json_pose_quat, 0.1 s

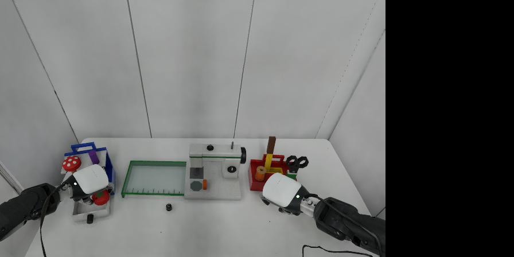R 412 -252 119, 0 0 -100, 59 81 0, 30, tips -60 126 174, -54 180 166, -41 122 106, -59 127 97, -85 124 93. L 471 341 83, 20 15 -97, 63 -77 1, 57, tips -5 114 188, -5 191 182, 5 124 115, 24 130 113, 45 130 116. Camera 9 5 828, 74 1 -67, 0 -100 -1
{"right": {"position": [0.412, -0.252, 0.119], "rotation": [0.000, -0.312, -0.950, 0.001], "gripper": 0.030, "thumb": [-0.060, 0.126, 0.174], "index": [-0.054, 0.180, 0.166], "middle": [-0.041, 0.122, 0.106], "ring": [-0.059, 0.127, 0.097], "little": [-0.085, 0.124, 0.093]}, "left": {"position": [0.471, 0.341, 0.083], "rotation": [0.039, -0.934, -0.335, -0.121], "gripper": 0.057, "thumb": [-0.005, 0.114, 0.188], "index": [-0.005, 0.191, 0.182], "middle": [0.005, 0.124, 0.115], "ring": [0.024, 0.130, 0.113], "little": [0.045, 0.130, 0.116]}}

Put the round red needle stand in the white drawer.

{"right": {"rotation": [0.001, -0.312, -0.950, 0.001], "gripper": 0.036, "thumb": [-0.060, 0.127, 0.174], "ring": [-0.058, 0.127, 0.097]}, "left": {"position": [0.472, 0.356, 0.081], "rotation": [0.044, -0.932, -0.338, -0.119], "gripper": 0.010}}
